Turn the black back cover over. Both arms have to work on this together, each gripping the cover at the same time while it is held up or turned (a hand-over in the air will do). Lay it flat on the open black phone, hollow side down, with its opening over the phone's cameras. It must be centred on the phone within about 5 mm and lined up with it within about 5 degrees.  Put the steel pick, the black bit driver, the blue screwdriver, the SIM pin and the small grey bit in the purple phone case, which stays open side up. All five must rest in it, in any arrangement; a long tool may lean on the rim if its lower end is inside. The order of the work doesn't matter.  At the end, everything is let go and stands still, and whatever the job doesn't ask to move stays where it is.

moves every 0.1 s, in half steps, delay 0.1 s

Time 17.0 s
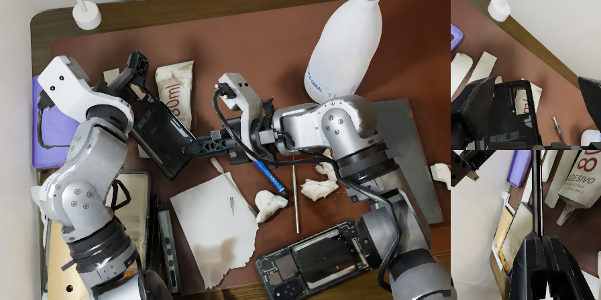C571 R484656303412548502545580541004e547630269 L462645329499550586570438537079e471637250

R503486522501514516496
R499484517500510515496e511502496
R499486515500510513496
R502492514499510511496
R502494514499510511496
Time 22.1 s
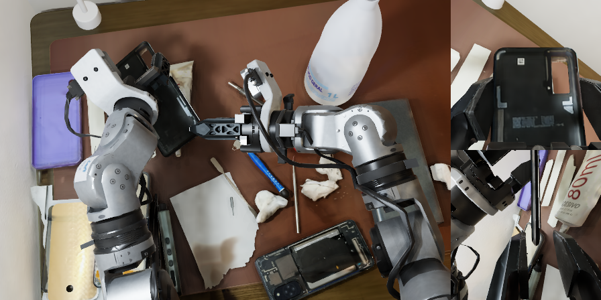C571 R488651309407535515538585536025e551632266 L468653334496554584576447538073e473637251

R548460487499500517540 L515480495510506491490
R521446487498502534540 L530460488521514481490
R505440490499502544540 L540444481529522474490
R506440494502504546521 L543440478531524471490
R508444498502506546508 L543434476531524473490
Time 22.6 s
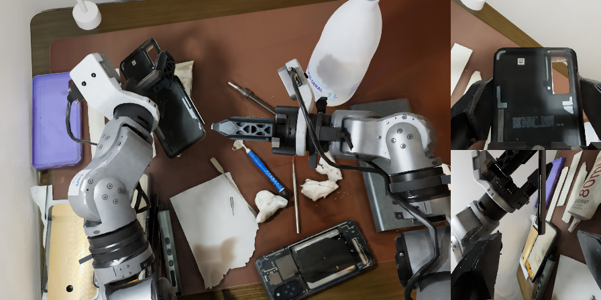C571 R496642307403517515522591536075e558633262 L472647332508543590573436524073e474639248

R508446499502506546500 L540432473531524473490
R511452501503506543500 L538432469533524473490
R513458500503506541500 L538434467533524473490
R515464501502506539500 L535434464533524473490
R516468503502506539500 L534434462533524473490
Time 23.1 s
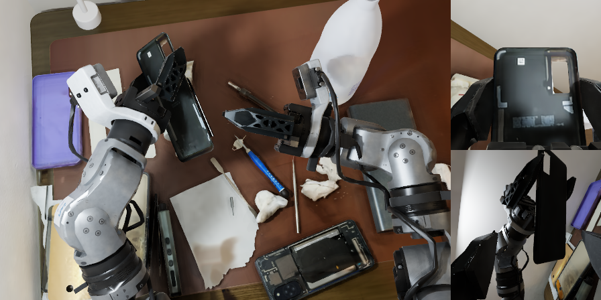C571 R498630306403484519492592538079e557636259 L479632326529516594561421495073e474642244

R516476503503508537500 L533434458533524473490
R518484503503508535500 L530436455534524474490
R516490503504508532500 L529442453534522476490
R513496502502506527500 L526450456531520478490
R511502501500504519500 L519462467524516482490
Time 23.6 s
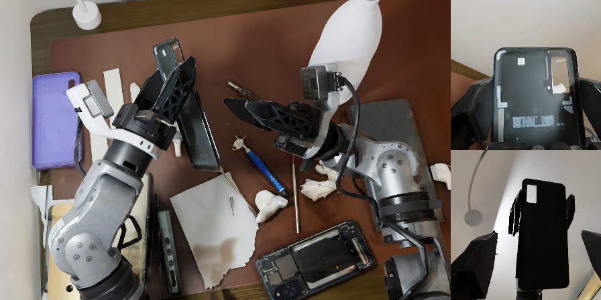C571 R501623307413456522468585543079e555639256 L486618317545486588543417465073e474644240

R493506492499502509500 L512478479513510489490
R479510488 L505494490504504494490
R472508484 L503502495
R477508488 L503504497
R482508489 L503504497
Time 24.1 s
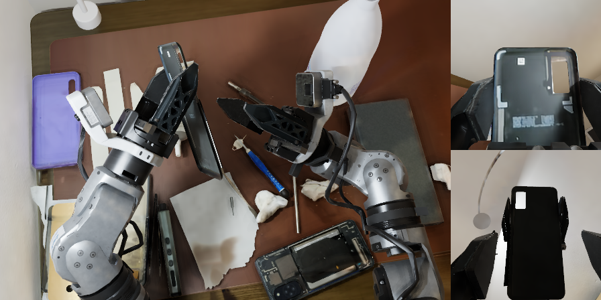C571 R499623306417449524463582544079e552640255 L487613314548476585538418456073e475645238

R482508489 L503506497
R481508487 L503504497
R481506487
R482506489
R484506490
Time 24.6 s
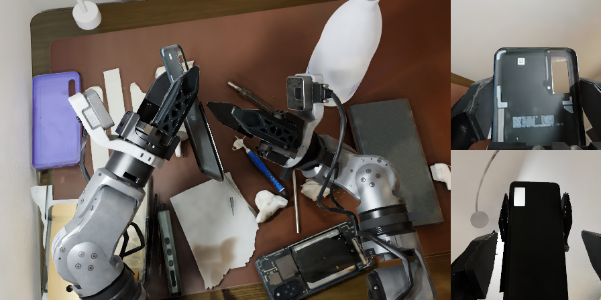C571 R496622305417450524463582544079e551641253 L487614314548476584536418456073e475645238

R491508492
R494508494
R494510496
R494508496
R496508495
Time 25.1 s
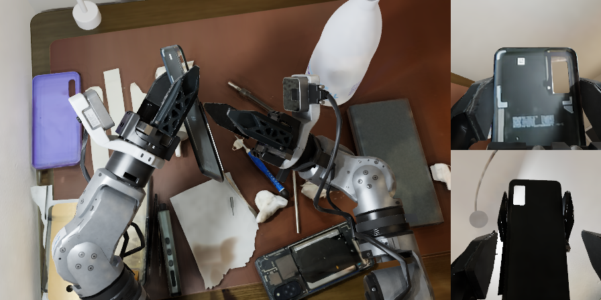C571 R495622304417450524464582545079e550641253 L487614314548476584536418456073e475645238

R497508497
R497506497
hold
hold
hold
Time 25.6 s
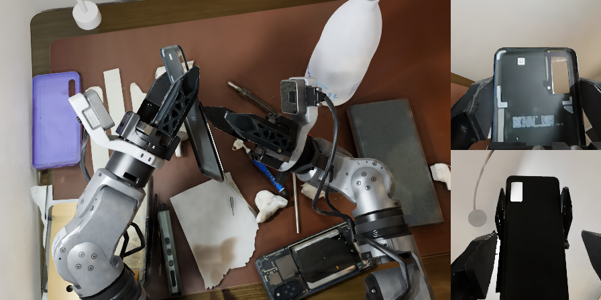C571 R495623303416451524464582544079e550641253 L487614314548476584536418456073e475645238

hold
R492496494496496501500
R482492489494492502500
R479488488495492504500
R479486488
R482488489
R484488490
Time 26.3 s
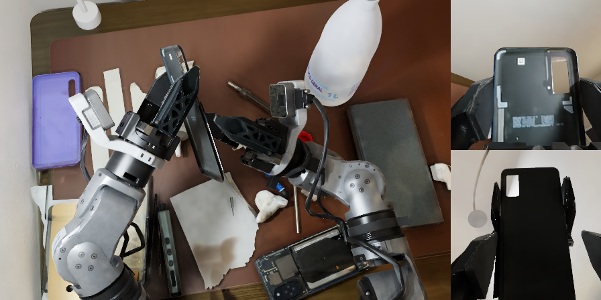C571 R491622302416451523462584539079e548642252 L487614314548476584536418456073e475645238

R489492493
R487492494
R487492492
R487492494
R492494494502500499483
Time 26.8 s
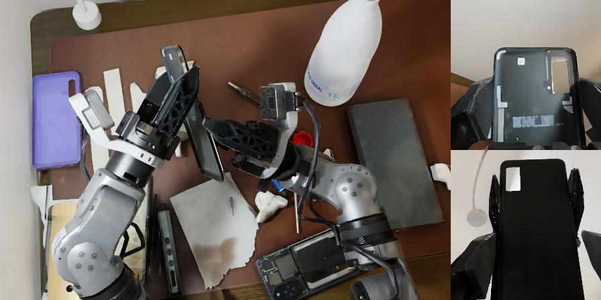C571 R488621300416451523461584539079e546642251 L487614314548476584536418456073e475645238

R497496497502500499483
R499498498502500499489
R497498499502500499489
R497498499502500499489
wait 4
L500500500498500501514
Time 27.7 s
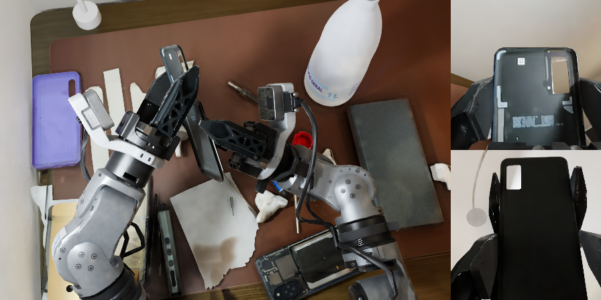C571 R488621300416450523462583540073e546642251 L487614314548476584536418456073e475645238

L500502500498500501508
L500500500500502500505
L498494501
L498496501
hold
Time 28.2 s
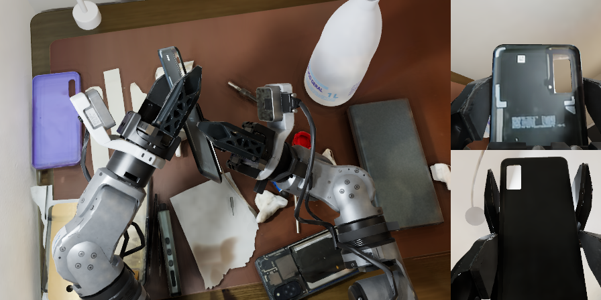C571 R487621300416451522462583540073e546642251 L488614314549477584536417456079e475645238

L489498493
L479498486
L459496469
L442494456
L457494465
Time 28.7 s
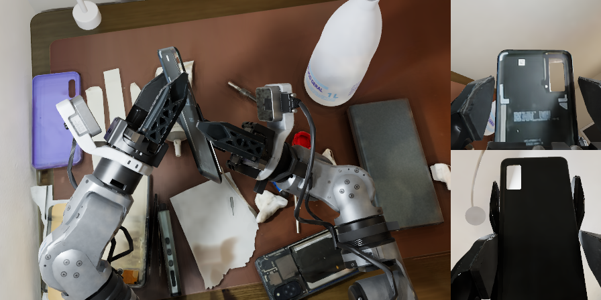C571 R487621300416451522462583540073e546642251 L483614311549476584535417456079e472645238

R520512498510502491490 L483496493492504513500
R538526494519504479490 L502500518483510526500
R549538490526506471490 L507504527476514535500
R548540487530504469490 L511514528474514536500
R546538485534502468490 L516520524474512538500
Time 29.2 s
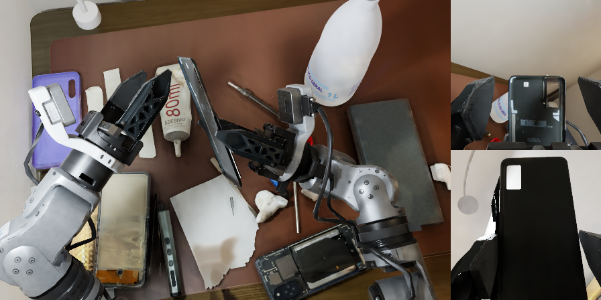C571 R494625299411459519473582550073e553642250 L480612312556491583546420461079e463641242

R544538486534500468490 L517524522477510539500
R541536485536498468490 L519526519479508538500e464460524
R541538485536498468490 L516528518481508538500e464460520
R539536483536496469490 L516526518484506535500
R539536483536494469490 L520524517488506533500
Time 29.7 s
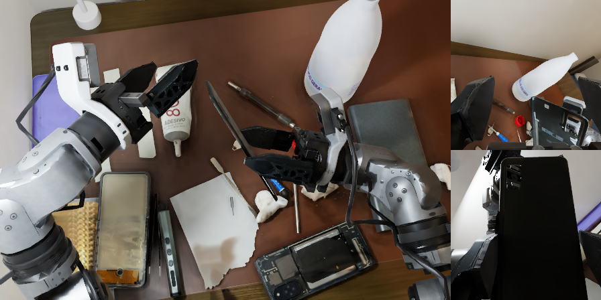C571 R503633295403477508490571570073e563639250 L485616316560521577565432467079e456632250

R537536484536492469490 L516528516490502535500
R534536483536492469490 L509534516491500537500
R532536483536490469490 L507534517495498535500
R532534481536490469490 L509532516496498535500e492482509
R532534481536488468490 L511532515498496534500e494486506
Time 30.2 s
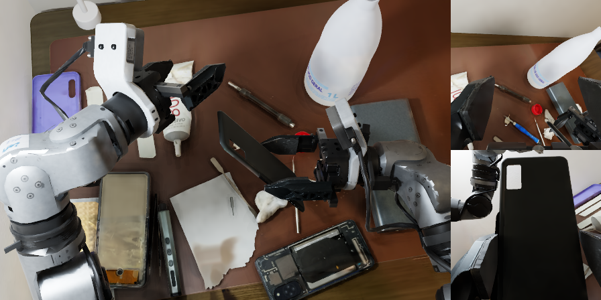C571 R510640291400498497496551586073e570635249 L491622318556540572579448467079e456626254

R532534481536486468490 L511530515502494531500
R530534482536484468490 L511526515505494528500
R530536482534484468490 L510522518507494529500
R529534480534484468490 L508520518509492529460
R532534481531482467490 L508522518511492528460
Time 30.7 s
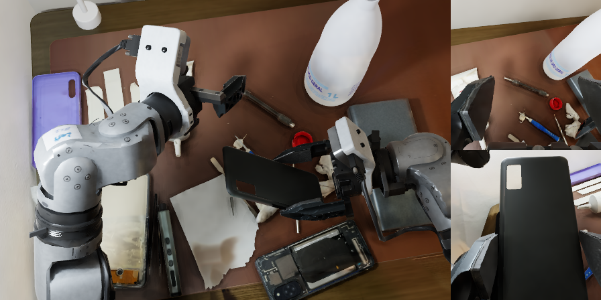C571 R515647286403522486493529595073e575632249 L496630320546552571588467467072e458625256

R532532481531482467490 L508520518515490527460
R530534482531482467490 L508522518515488527468
R530532482529480466490e530464501 L508522518516488524481
R531530484529480466490e529460505 L508520518518488524493e512508498
R529528485525480467490 L506516519517488522500
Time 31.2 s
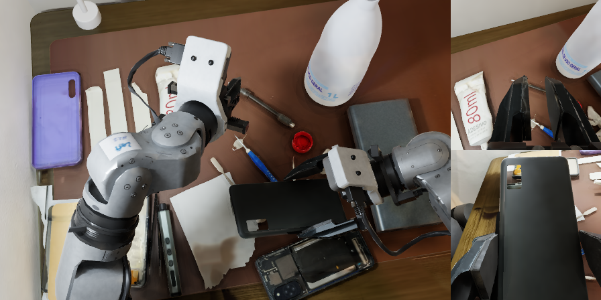C571 R521654280415548478481512598073e580627248 L501636322534554577594487467015e462628256

R522522489523484474490 L505510517518488517500
R522518495518488477490 L501508516515488514500
R517510501514494485490 L494500514511490509500
R516508503510496486490 L494496514511490507500
R518508503512494484490 L492500515511490507500
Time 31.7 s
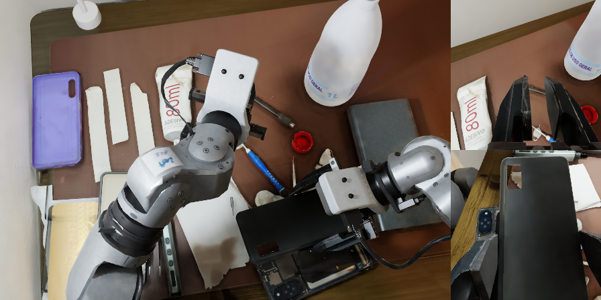C571 R524657276427563475470504595073e583622249 L505640323526551582595500470015e464629256

R520512502513494481490 L494502514511488509500
R520512502513494481490e511474507 L494502514511488509500
R518510505512496484490e511474507 L494500514511490507500
R514506506507498489490 L490496514510490505500
R508502506 L487492513507492502500
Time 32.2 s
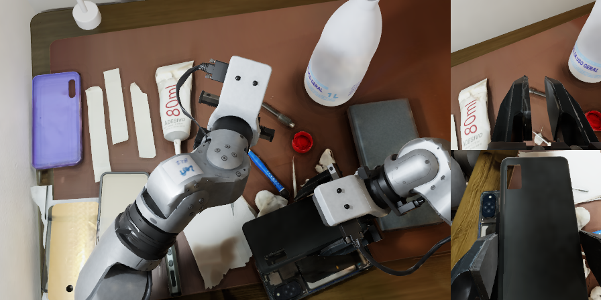C571 R526659275436572474464502593073e584619251 L507643324521548585596507473015e466631255

R507500510506504498490 L487492511504494501500
R507500510506504498490 L484492509504494501500
R509500510506504498490 L486490509504494501500
R507498510 L485490511504494501500
R505500509 L486490509504494501500
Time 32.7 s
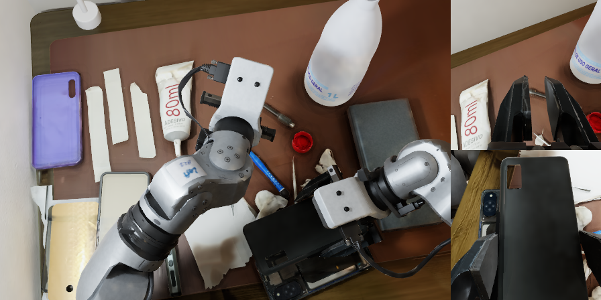C571 R526660275437573475464501593073e584618251 L507643324519547586596508474015e467631255

R504500505 L492494507
R503502503 L495496504
hold
hold
hold
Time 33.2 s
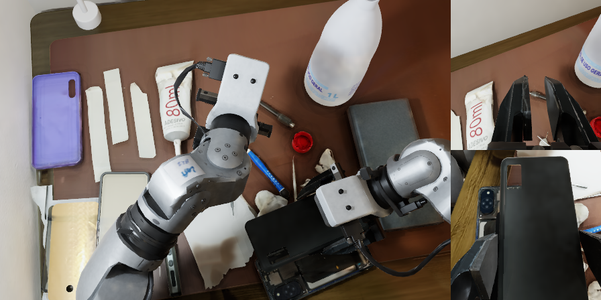C571 R527660276437574476465500594073e585618250 L505642325518546587597508476015e467631255

hold
R505510477
R512518458499500503490
R509512462
R503508472504496505490
R503510472504498505490
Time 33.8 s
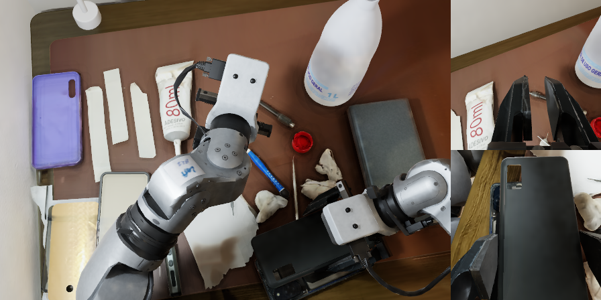C571 R529663270436573476466501594073e587618245 L505642325517546587597508476015e467631255

R507512468
R503508476
R500510485
R499514490
R499516490
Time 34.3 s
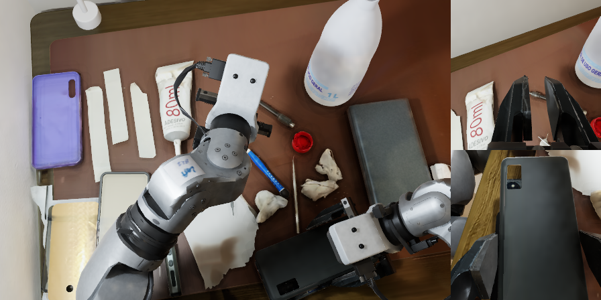C571 R530665266435573478466498594073e588617241 L505642325517546587597508476015e467631255

R501518489
R501518491
R503518491
R504516492
R501510491
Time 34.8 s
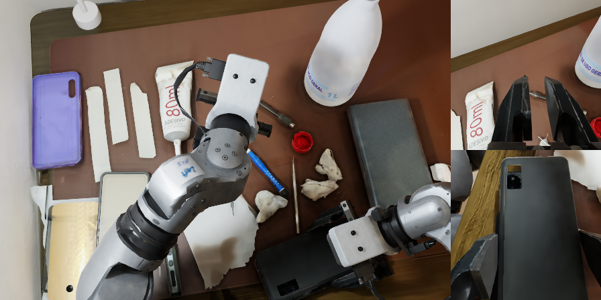C571 R531668266435573478466498594073e587619241 L505642325517546587597508476015e467631255

R499506490
R497502490
R497502490
R497502490
R497504490
R498502492
R498502494
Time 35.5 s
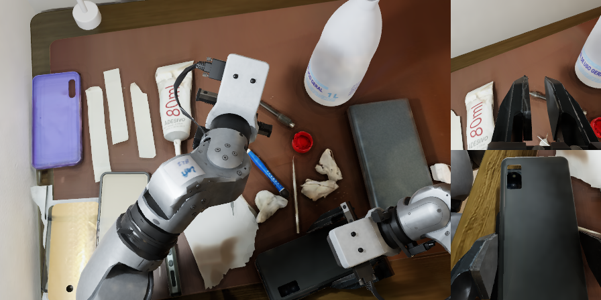C571 R531669265435573477465498594073e587619241 L505642325517546587597508476015e467631255

hold
hold
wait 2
R503504501503498501490
R504510501503498503490
R504510501
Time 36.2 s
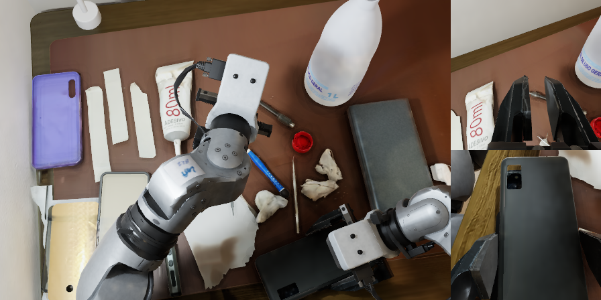C571 R531670264435572477465498594073e587619240 L505642325517546587597508476015e467631255

R503506501
R503502501500500500514
R503500501500500500507
R501500502500500500505
hold
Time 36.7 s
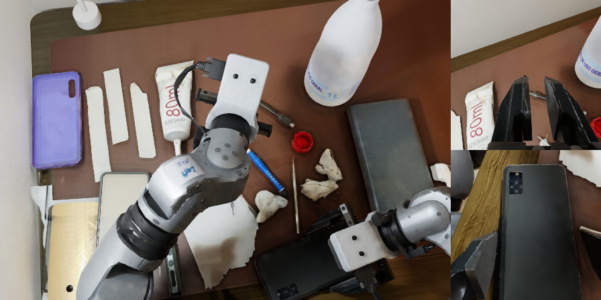C571 R531670264434572477464497593078e587620240 L505642325517546587597508476015e467631255

hold
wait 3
R500490500
R500480500
R500454500
R501436502
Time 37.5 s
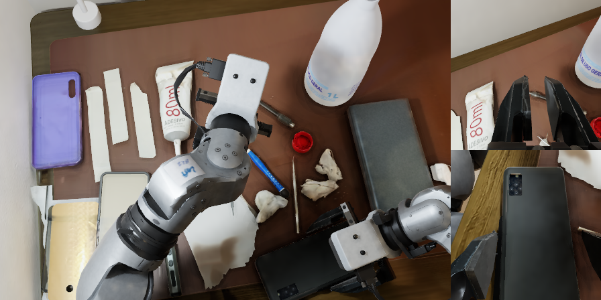C571 R531669265434572477464497593079e588619240 L505642325517546587597508476015e467631255

R498452501
R494476502
R498492501
R501496502
hold
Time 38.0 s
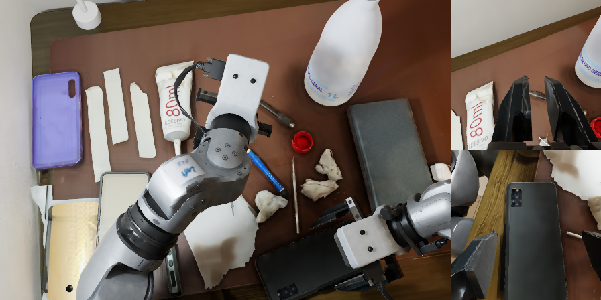C571 R531662265434571477465497594079e589614240 L505642325517546587597508476015e467631255

hold
hold
hold
hold
hold
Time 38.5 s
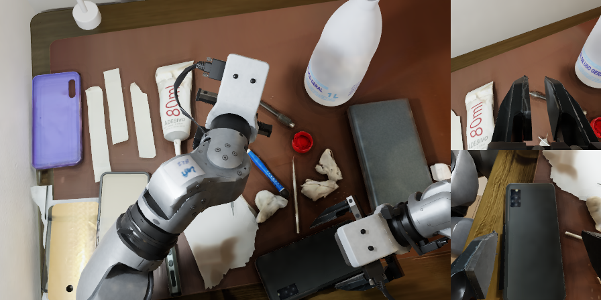C571 R531661265434571478465497594079e590614240 L505642325517546587597508476015e467631255

R525490511497510499500
R552480523497520499500
R565474534497524499500
R564466542501524502500 L518490498503510501508
R565462544503524503500 L539480496505522503508
R564460542505524503500 L549472495508528506500
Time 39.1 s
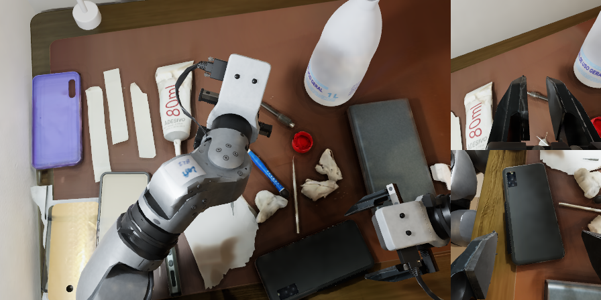C571 R543658269433572484478501598079e592608237 L507641325520545587596509473020e467630256

R565458544507522502500 L548474493509530508500
R565454546509520501500 L546476492509530508500
R565454544509520501500 L544478492508528506500
R541470531507514502500 L546478487509532508500
R520484517504506501500 L551476484511538509500
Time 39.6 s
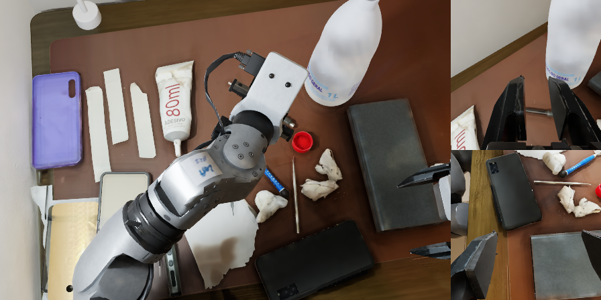C571 R557650277430572496493499600079e593603234 L519636323538542582587514453022e467626259

R507494508 L550482480513542513500
R504496507 L550486478513542513500
R504498507e500482506 L543492476511542513500
R504498505e500480506 L538494475511542513500
L532500475511542513500
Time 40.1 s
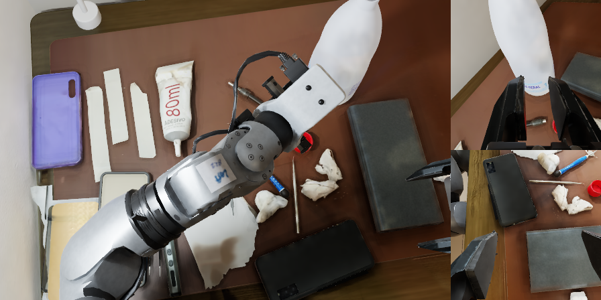C571 R558648278431572497493497600079e593602235 L530634317559541569565526429022e465621261

L530504476511540513500
L522510476509540516500
L517514476509540516500
L510518478508538518500
L505520477508538518500
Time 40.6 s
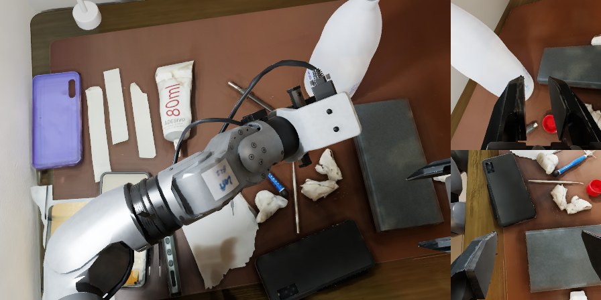C571 R558648278430571498494497600079e593600235 L537637310574546549535536414022e463617263

Re499484504 L500522479509536520500
Re499484504 L494526481509536520500
L488528483507536523500
L482530485507536523500
L477532486508536525500
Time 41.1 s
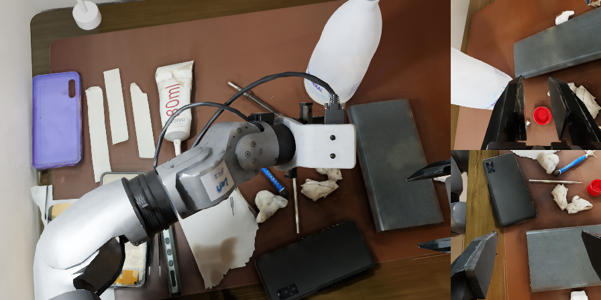C571 R558648278430572498494498600079e593599236 L537644303577557528501543410022e463614263

L471532488508534525500
L463532491507532527500
L460534492507532527500
L452534494505532530500
L447534498505530530500
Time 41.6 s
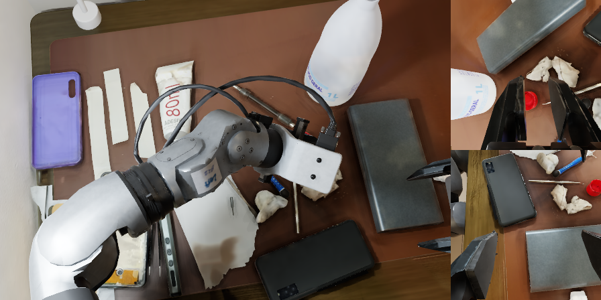C571 R558648278430572498494497600079e593599236 L531654298569572509467542416022e463612264

L446528501505526530500
L449524504506522525500
L456518506505518522500
Re499488503 L471508509504508511500
Re499488504 L476502510503506510500
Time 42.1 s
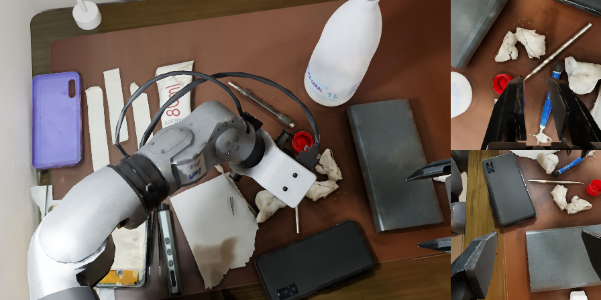C571 R558648278430572498494497600079e593598236 L521661295554584498442535426022e463610264

L479500507503506510500
L476502510503504510500
L478502511503504510500
L478500511502504508500
L481500512502504508500
